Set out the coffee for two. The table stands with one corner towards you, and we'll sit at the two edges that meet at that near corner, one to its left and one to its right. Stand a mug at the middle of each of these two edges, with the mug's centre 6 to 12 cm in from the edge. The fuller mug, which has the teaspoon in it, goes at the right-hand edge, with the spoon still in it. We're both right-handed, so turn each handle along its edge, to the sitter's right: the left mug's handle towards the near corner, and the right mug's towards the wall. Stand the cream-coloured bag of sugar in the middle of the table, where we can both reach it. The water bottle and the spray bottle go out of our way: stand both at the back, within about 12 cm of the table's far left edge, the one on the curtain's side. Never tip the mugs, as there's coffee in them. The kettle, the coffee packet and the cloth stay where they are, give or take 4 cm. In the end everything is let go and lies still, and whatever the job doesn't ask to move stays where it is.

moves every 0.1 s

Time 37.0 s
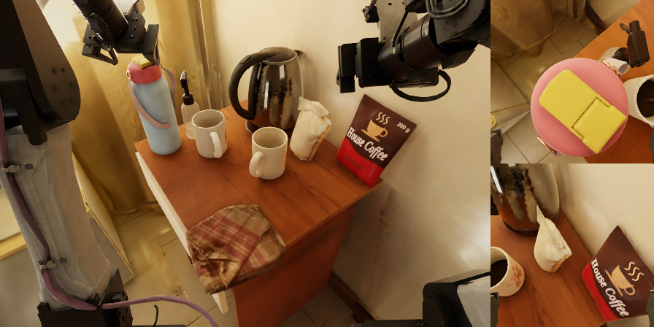C544 R548562365495566575600499508090 L439565397505587549600499491089

R478498520501507501500 L506467465
R476497520501507501500 L507475459499499499500
R467498522500506501500 L507477452497498499500
R475498518501506501500 L506478461
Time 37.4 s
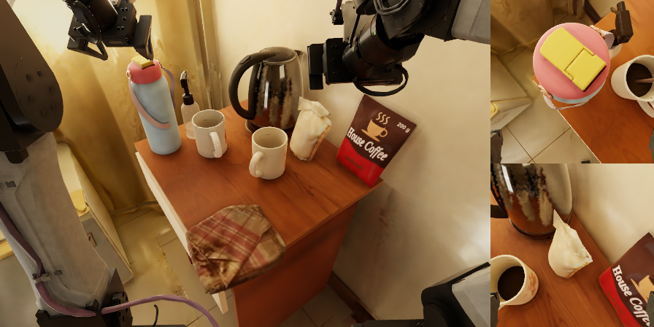C544 R538564370496569572600500506090 L440558387505587549600499492089

R475500516501506501500 L505479459499498500500
R473501516500506500500 L504484456498497500500
R465501519499506500500 L503486449497497500500
R474502515499505500500 L503485459498498500500
